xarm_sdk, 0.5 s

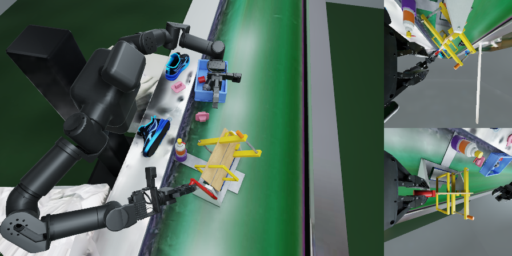R 369 -226 225, 65 59 -49, 68 -15 72, 20. L 387 160 315, 15 -99 0, 0 0 100, 41. Camera 441 -513 1197, -13 50 -86, 97 24 -1
right.set_servo_cartesian([368.7, -226.4, 225.1, 123.9, -29.6, 113.9])
right.set_gripper_position(158)
left.set_servo_cartesian([386.6, 160.3, 314.8, 89.9, -0.1, 8.6])
left.set_gripper_position(321)

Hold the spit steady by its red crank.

right.set_servo_cartesian([367.6, -224.7, 225.2, 123.8, -29.7, 114.4])
right.set_gripper_position(330)
left.set_servo_cartesian([386.7, 160.3, 314.9, 89.9, 0.0, 8.7])
left.set_gripper_position(314)
